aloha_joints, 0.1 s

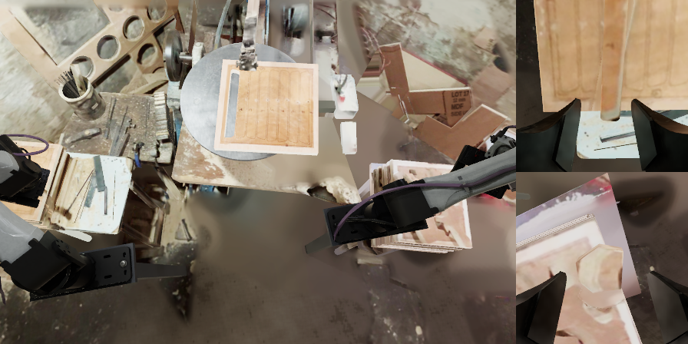R joints -82 147 64 11 -18 -44, 80 -682 -208, 34 -24 -91, -57 -82 0, 87. L joints 31 146 47 36 -29 -34, 261 543 -198, 10 62 -78, 96 -26 -9, 54. Camera -65 -43 716, 29 -5 -96, -18 -98 0
[0.544, 2.542, 0.827, 0.624, -0.508, -0.598, 0.62, -1.435, 2.568, 1.113, 0.187, -0.316, -0.774, 1.00]

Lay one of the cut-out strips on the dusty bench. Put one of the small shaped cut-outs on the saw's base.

[0.552, 2.567, 0.844, 0.654, -0.463, -0.550, 0.64, -1.418, 2.583, 1.124, 0.195, -0.310, -0.759, 1.00]
